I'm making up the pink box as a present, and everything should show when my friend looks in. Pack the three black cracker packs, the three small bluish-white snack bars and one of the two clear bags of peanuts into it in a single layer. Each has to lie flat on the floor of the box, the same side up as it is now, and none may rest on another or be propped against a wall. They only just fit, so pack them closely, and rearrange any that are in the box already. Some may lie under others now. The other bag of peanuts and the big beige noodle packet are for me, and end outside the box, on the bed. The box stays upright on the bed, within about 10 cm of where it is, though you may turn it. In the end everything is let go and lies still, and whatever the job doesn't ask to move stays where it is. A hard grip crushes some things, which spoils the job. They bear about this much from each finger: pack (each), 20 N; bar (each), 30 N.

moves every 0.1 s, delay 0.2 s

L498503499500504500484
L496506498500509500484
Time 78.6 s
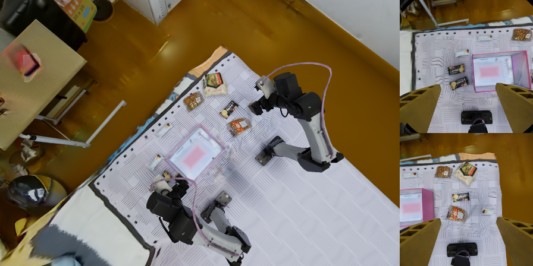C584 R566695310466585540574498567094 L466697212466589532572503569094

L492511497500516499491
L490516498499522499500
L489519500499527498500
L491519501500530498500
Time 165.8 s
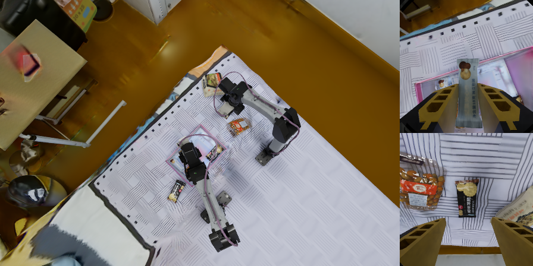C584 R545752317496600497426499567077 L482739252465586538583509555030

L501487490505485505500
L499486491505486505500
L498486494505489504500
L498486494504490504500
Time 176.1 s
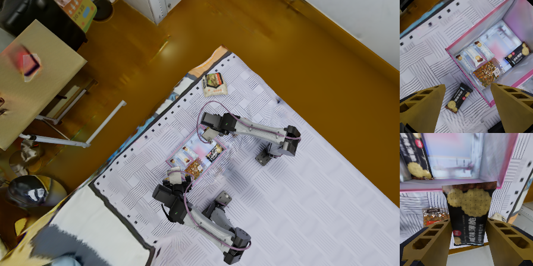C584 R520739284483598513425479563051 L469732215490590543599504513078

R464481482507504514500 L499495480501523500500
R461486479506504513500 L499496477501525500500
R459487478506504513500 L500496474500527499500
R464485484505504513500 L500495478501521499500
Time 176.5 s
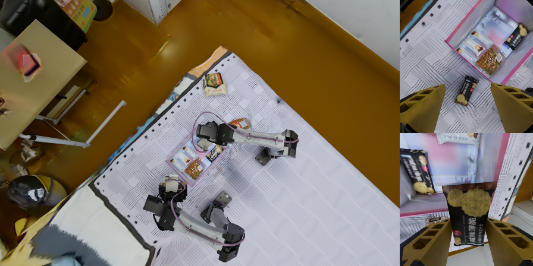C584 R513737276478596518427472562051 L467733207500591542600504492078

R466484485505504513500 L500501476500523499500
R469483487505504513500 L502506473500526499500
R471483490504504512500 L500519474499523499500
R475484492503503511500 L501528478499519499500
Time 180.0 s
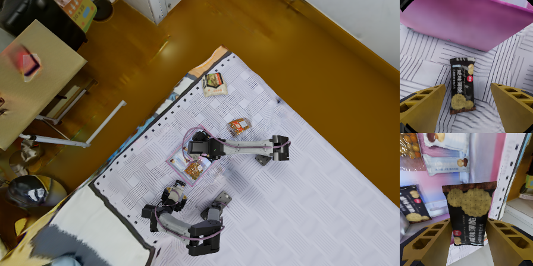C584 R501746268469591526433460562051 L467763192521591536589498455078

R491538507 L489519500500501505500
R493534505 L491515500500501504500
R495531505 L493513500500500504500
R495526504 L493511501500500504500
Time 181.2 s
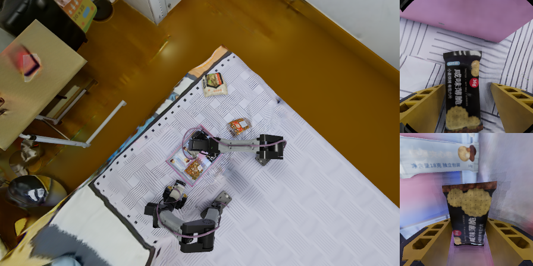C584 R499763271465590527435456562051 L465771192519591536589500454078

R502520502 L495502501
R503518501 L494502501
R503515501 L495502501
R502513501 L495502501
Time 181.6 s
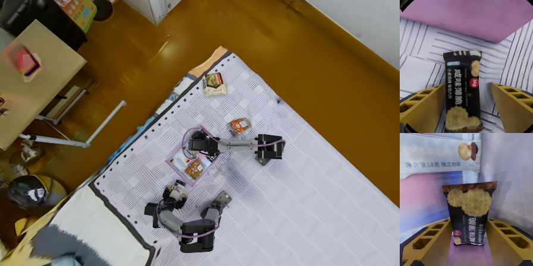C584 R498765271465590527435456562051 L465771192519591537589500454078

R502513501 L495502501
R503513501 L494502501
R503511501 L495502501
R502507501 L495502501
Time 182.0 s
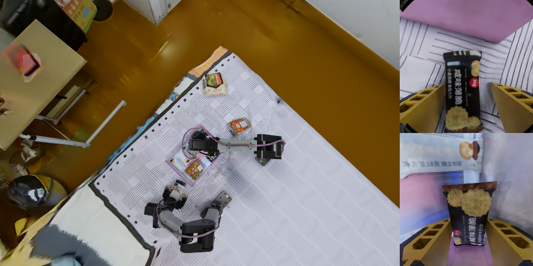C584 R498766271465590526435457562051 L465771192519591537589500454078

R501502500 L494502501
L495502501
L495502501
R501498498 L495501501
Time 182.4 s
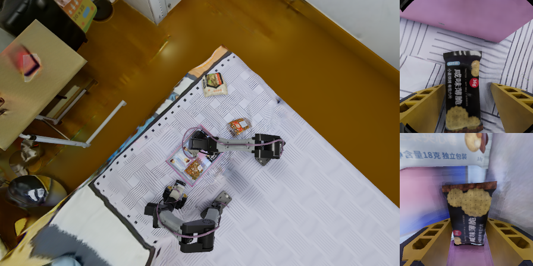C584 R499768272467591526434458562051 L465771192519591537589500454078

R503497497 L495500501
R503497497500501500509 L495500501500500502469
R502497497501501500509 L495500501500500502469
R502496498500501500507 L497499500499500501483
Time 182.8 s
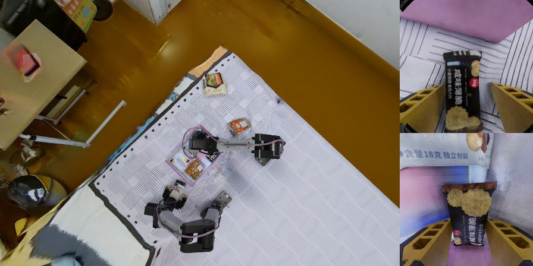C584 R499768272467591526434458562053 L465772193517591537589502454064

R501497498 L500499499
R501497499
R501497498
R501497499
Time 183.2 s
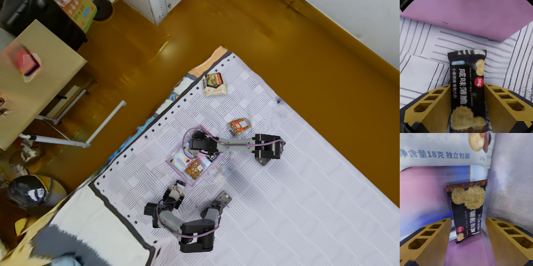C584 R500768271467591526433458562057 L464772193517591537589503454050

R501497499
R496499503500501501477
R492501507500501501477
R492501506500500501486
R492500505
R493497503 L500496499
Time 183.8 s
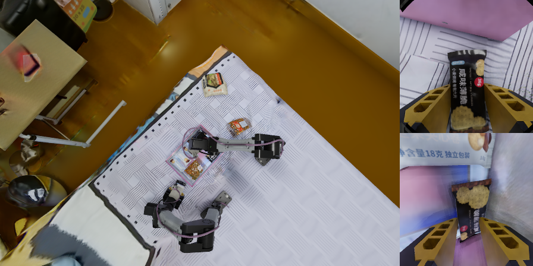C584 R499769272468591526433458562035 L464772193517591537589503454050

R493497502 L500493499
R493493501 L500486499
R492489501 L500478501
R495482500 L501468503
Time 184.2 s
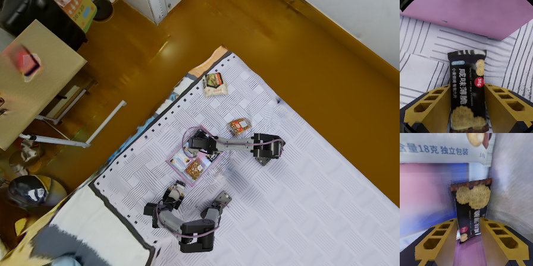C584 R499769273467591526433458562035 L464771192517592535589501454050

R496475499 L503461504
R497465498 L505455504503499499500
R498457497 L508452504503500497500
R499442496 L510448504503500497500
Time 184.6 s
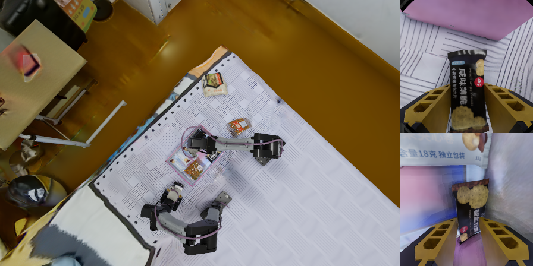C584 R498767273469592526432460562035 L461762191514593534589503454050

R501429496501501503500 L511445504503500496500
R504421496500501503500 L514444506503500496500
R509420495 L517444509503500495500
R520430499499503500540 L523454517503501495500
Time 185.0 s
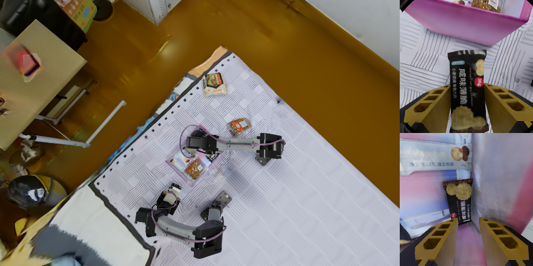C584 R496753272467591526433459562035 L460747191513593534589504454050

R531442503498504498540 L528463525503502495500
R535456505497504497540 L529473526503502495500
R540467511495506497520 L527481528504502496500
R543473516494508499511 L525487531504501497500
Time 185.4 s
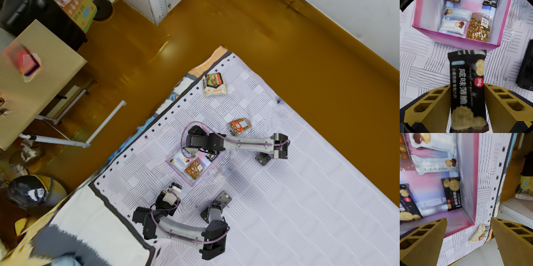C584 R500736273467591526434458563083 L464737197516593532587502451050

R543477516493507500500 L523491532505501498500
R546482515493507500500 L525494534505501498500
R545486514492507500500 L524496534505501498500
R542489512492506499500 L521497534506501498500
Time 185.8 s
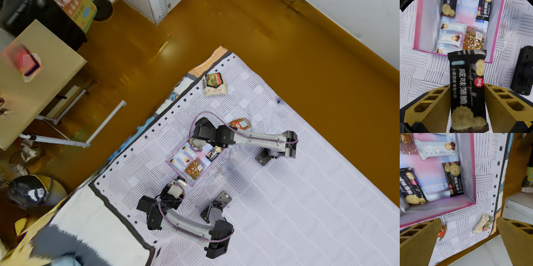C584 R511730280469592524440462570093 L470734204518594530585500447050

R543489513492505500500 L520497536507501499500
R543488513492505500500 L520497537507500499500
R542489511492504500500 L520497536507500499500
R541488511492504501500 L520496537507500499500
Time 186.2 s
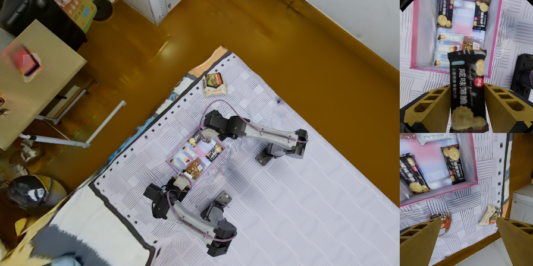C584 R523728288472594520447468578093 L477735214520594528582499443050

R542490510492504501500 L520496537507500498500
R541491508492504501500 L520496536507501498500
R542490508492504501500 L520497536507501498500
R542490508491504502500 L520497537507501498500
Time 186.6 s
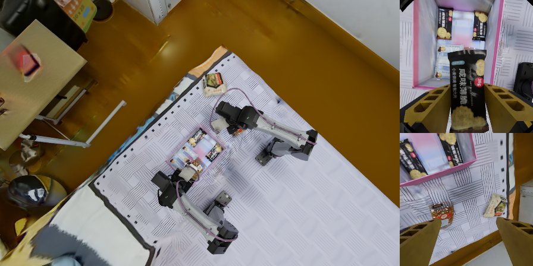C584 R535726295472595516454472584093 L482735223521594527580500440050

R539491507491503501500 L519498536507501497500
R540491507491503502500 L519498538507501497500
R540491506491503502500 L518498540506501497500
R538490505492503503500 L517497540506502497500
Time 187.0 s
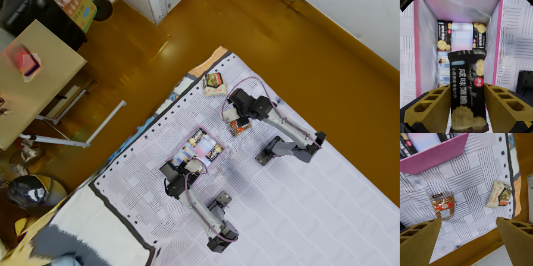C584 R546724302472595512462477590093 L488736231521594527578500437050

R537488504492503503500 L517496541507502498500
R536487504492503504500 L517496540507502498500
R534486504492503504500 L517496538506502498500
R533485506493503505500 L516496538506502498500
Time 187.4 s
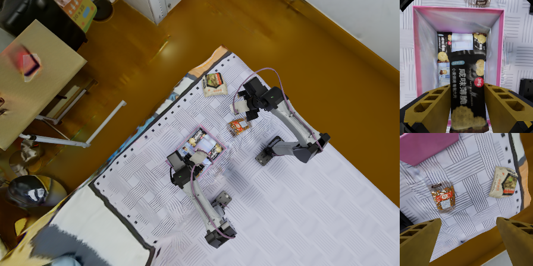C584 R559724309472596508470484594093 L494737241523594526575500434050

R533487507492502505500 L515496537506502498500
R530490506491502504500 L514496534506501498500
R530491506490502504500 L513496530505501498500
R527491504491502504500 L510496526505501498500
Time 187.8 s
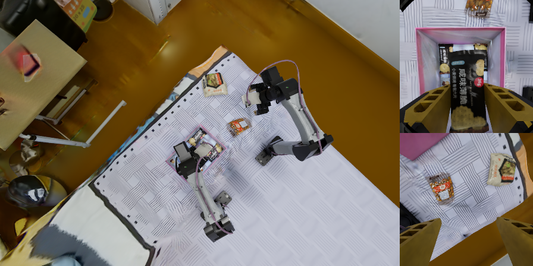C584 R571721316469595506479487597093 L499737250524593526573500432050

R525491502491502505500 L508496523505501498500
R517492497493501504500 L506496519505501499500
R512492494494500504500 L506496516505501499500
R509492493496500505500 L505496515505501499500
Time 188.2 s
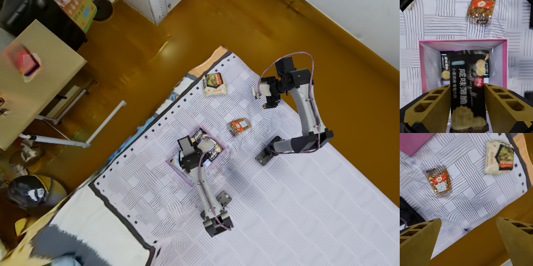C584 R581720322467594503486491599093 L502737254525593526573499432050

R508492495497500505500 L504496514505501498500
R508493496497501504500 L503496514505501498500
R505493495497500504500 L504496514505502498500
R503494494497500504500 L504495513505502499500
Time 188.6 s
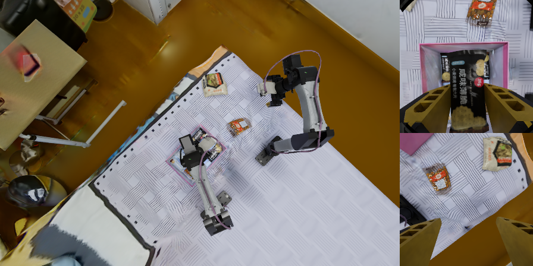C584 R585719323465593503487492599093 L502737255525593526573499432050

R503493493497500504500 L504495512505502499500
R503493494498500504500 L504496511505501498500
R503493495498500504500 L503496510505501498500
R500494493498500503500 L503496510505501498500
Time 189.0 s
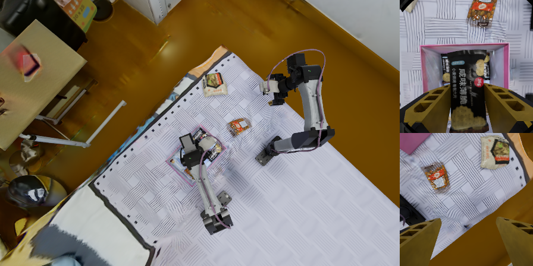C584 R588719325463593504489491599093 L503737256525593526573500431050

R498494492497500503500 L503496509505501498500
R496495491497499502500 L504497508504501498500
R496495491497499502500 L504497505503501498500
R496495491497499502500 L503498503
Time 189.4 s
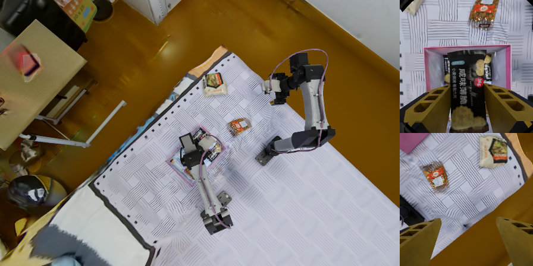C584 R589719325463593505489490599093 L502737258525593529572502431050

R496495491497500502500 L502499501
R496495492497500502500
R497496494
R498497496
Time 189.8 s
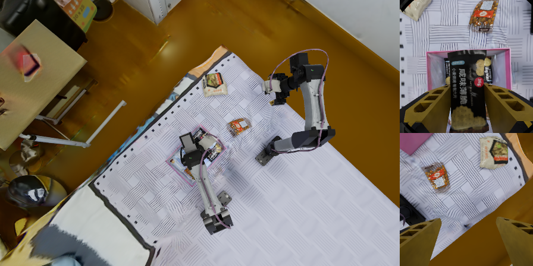C584 R588718324462592503489492599093 L503736259526592530572502431050

R499499498
hold
hold
hold
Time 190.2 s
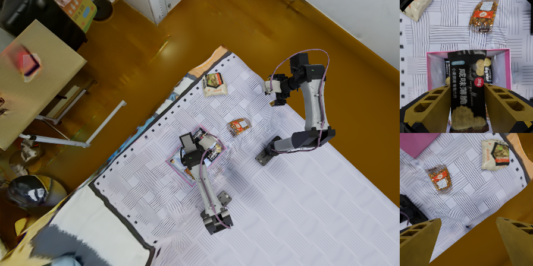C584 R588717323461592502489493599093 L503736259526592530572502431050

L500505499
L500509499
L502523499
L503536498
L505545498
L503547501
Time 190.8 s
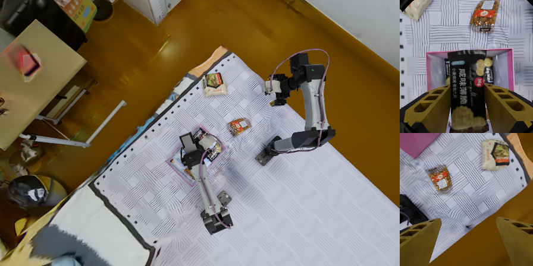C584 R588717323461592502489493599093 L504741259527592530572502431050

L501540504501499501500
L500539506
L500536506502498502500
L500530504502499502500
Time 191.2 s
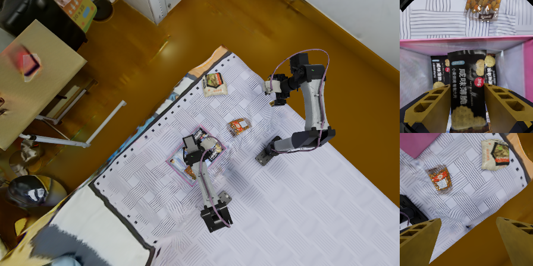C584 R588717323461592502490493599093 L506754258527592528572500431050

L500528503
L498524504
L498520502
L499519500
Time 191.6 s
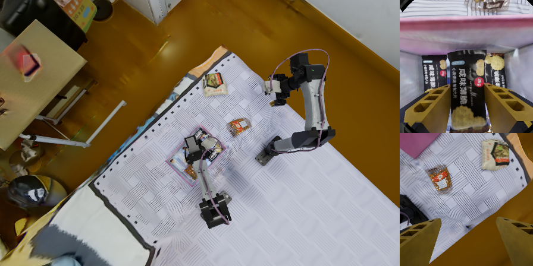C584 R588717323461592502490493599093 L506763259527592530572501431050

L499517499
L499517499
L499517498
L499514497
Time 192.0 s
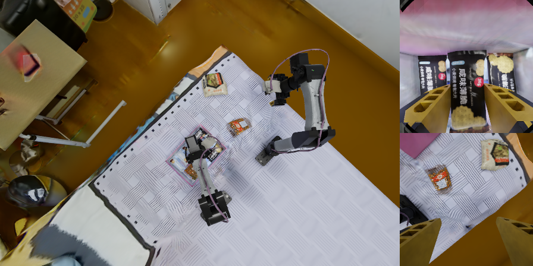C584 R588717323461592502490493599093 L506767260527591531572502431050

L500513496
L500513496
L500515496
L500513495
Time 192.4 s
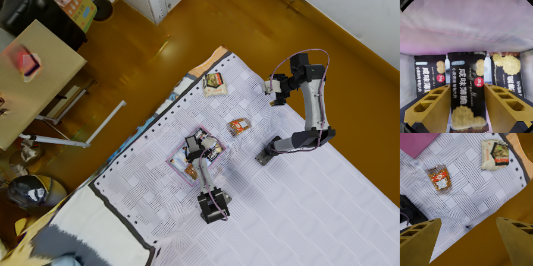C584 R588717323461592502490493599093 L506769261526591532572503431050

L500511494
L500508494
L500507494
L500507494
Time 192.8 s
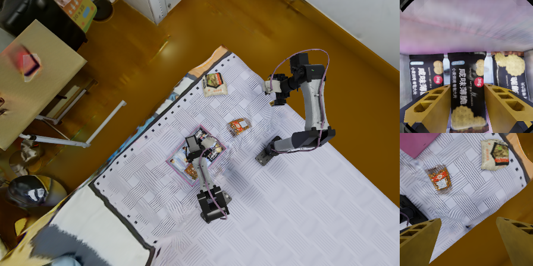C584 R588717323461592502490493599093 L506771261527591531572502431050

L500507494
L500506494
L500505495
L500505495
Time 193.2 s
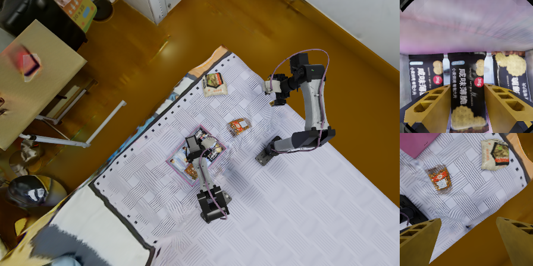C584 R588717323461592502490493599093 L506771261526591532572503431050

L500504495
L500504495
L500504496
L500503496
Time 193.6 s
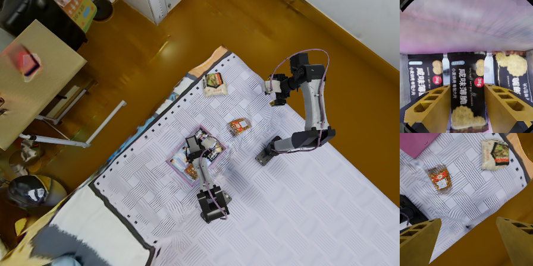C584 R588717323461592502490493599093 L506771261526591532573503431050

L499501496
L499500496
L500499496498500500510
L500499496498500500510
L500499496498500500507
L499499496
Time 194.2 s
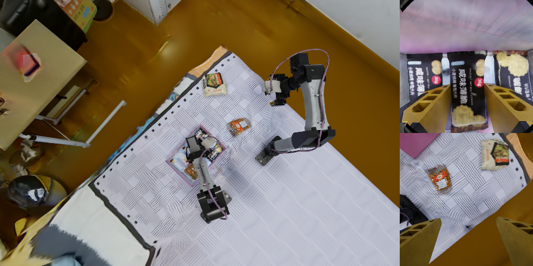C584 R588717323461592502490493599093 L506772261526591531573503431058

L499499496
L500499496
L500499496
L500499496
L499495498
L499492500
L499484501
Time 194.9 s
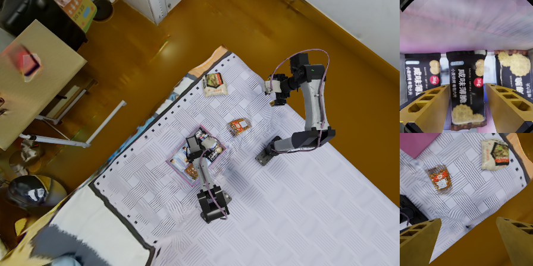C584 R588717323461592502490493599093 L506772260525592531573503431058

L499477502
L498466504
L498456506504500499500
L498440508506500499500
